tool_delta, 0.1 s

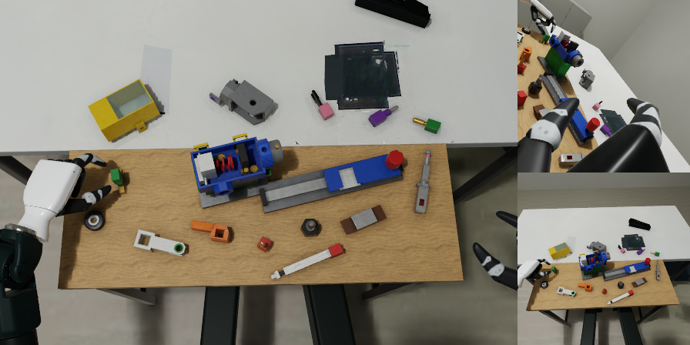R 340 787 152, -82 5 57, 43 -61 67, 50, tips 10 62 189, 26 129 188, 7 87 132, -14 98 127, -34 112 121. L -282 956 284, 71 60 36, -22 -30 93, 34, tips 10 99 185, 0 139 196, 15 94 146, 37 102 140, 57 114 131. Camera 1017, 0 96 29, 100 0 0

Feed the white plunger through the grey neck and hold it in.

R500500500500500500506t500501500i500499500r500500500 L500498511500500500507t500500500i500500500
